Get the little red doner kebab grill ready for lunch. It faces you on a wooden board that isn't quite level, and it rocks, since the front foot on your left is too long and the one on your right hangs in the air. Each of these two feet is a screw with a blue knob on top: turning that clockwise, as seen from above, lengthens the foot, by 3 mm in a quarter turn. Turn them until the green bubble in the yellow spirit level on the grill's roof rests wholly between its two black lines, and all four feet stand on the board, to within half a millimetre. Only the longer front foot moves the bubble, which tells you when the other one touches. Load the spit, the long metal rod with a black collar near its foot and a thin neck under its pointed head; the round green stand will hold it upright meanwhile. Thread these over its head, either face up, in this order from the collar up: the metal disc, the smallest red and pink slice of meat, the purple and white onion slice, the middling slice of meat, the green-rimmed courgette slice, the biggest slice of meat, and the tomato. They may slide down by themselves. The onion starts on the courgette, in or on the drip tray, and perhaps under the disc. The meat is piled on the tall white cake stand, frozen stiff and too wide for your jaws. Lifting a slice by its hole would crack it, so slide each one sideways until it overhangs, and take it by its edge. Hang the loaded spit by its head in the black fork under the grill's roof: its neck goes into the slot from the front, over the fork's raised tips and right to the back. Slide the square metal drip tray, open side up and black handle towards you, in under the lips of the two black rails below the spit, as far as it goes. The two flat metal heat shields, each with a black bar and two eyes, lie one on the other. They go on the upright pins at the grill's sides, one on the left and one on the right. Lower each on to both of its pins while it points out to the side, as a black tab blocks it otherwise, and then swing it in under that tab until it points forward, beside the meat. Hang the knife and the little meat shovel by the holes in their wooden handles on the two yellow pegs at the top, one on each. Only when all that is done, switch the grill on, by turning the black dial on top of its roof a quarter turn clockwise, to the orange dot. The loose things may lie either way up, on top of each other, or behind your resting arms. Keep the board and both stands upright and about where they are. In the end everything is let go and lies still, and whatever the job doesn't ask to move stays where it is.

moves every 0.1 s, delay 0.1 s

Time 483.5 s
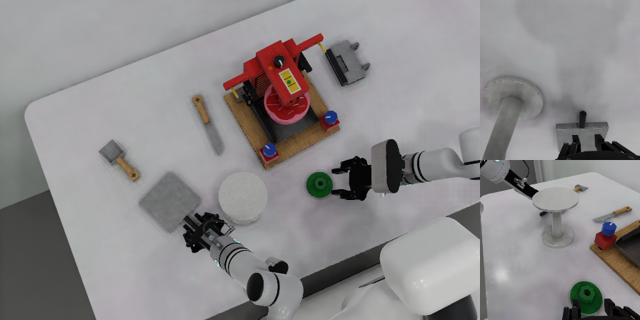C577 R548843316436576503506500600039e649756318 L472844294454577545430500428026e504780204

hold
hold
hold
hold
R489501501
R480502502
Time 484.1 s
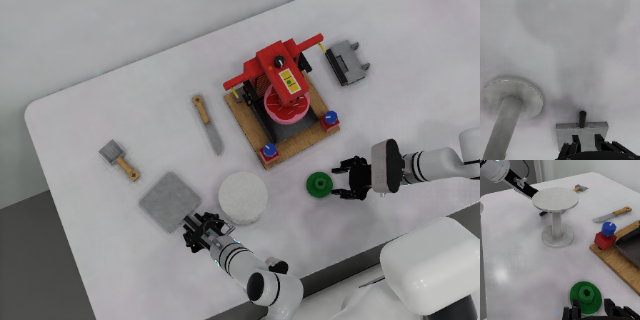C577 R547844316436577504506500600039e648756318 L472844294454577545430500428026e503780204

R477501501
R484501500
R490505500
R493507500
R494508499
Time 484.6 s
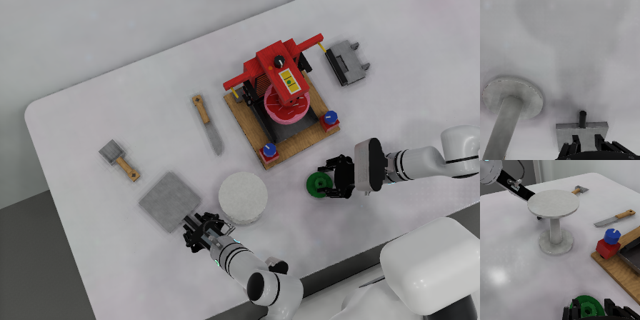C577 R540846317436577504506500600039e642759319 L472844294454577545430500428026e503780204

R496505498
R498505498
R499506499
R499507499
R499507499e499507494
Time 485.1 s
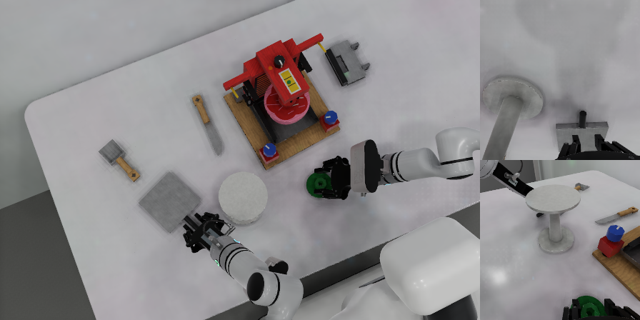C577 R539849317436577504506500600039e640760319 L472844294454577545430500428026e503780204

R499505499500500500487e500506494
R500503499499502500487
R500501499500501500478
R500500499500500500485
R499500499500500500488
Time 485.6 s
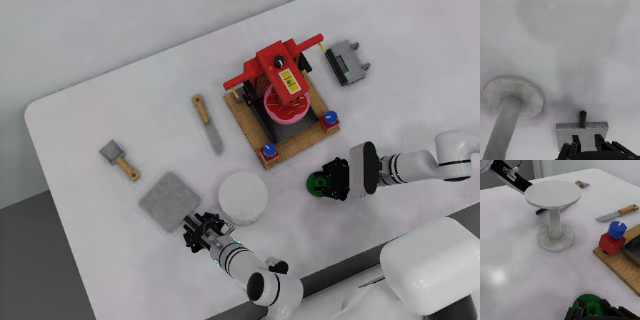C577 R539850317436577504506500600026e640762317 L472844294454577545430500428026e503780204

R499500499500500500488
R500500500500500500488
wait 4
R493495500
R485490500
R475491500
R471495500
R477499500
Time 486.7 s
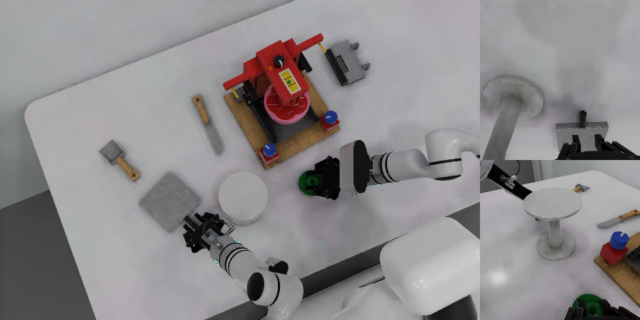C577 R532849317436577504506500600026e635763318 L472844294454577545430500428026e503780204

R481499499
R484499499
R485499500
R487499500
R489499500
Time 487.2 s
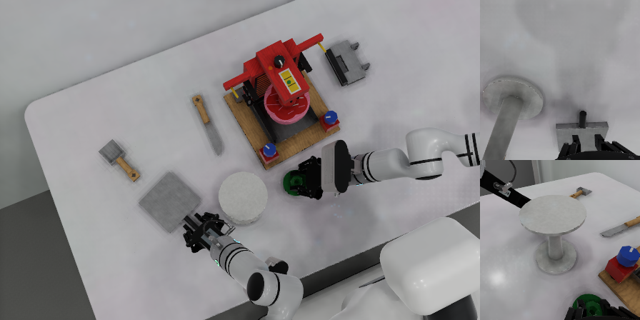C577 R525849317436577504506499600026e628764318 L472844294454577545430500428026e503780204

R489498499
R492498500e496504497
R495501499e498505496
R498506499
R499505499
